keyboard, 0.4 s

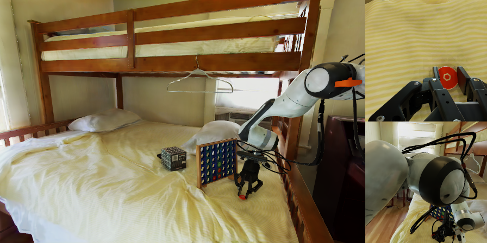R 285 493 729, -44 66 -61, -80 2 60, 30. Camera 522, 0 21 98, 100 -2 0

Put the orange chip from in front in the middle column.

> a1 r26 w6 i3 q2 x30
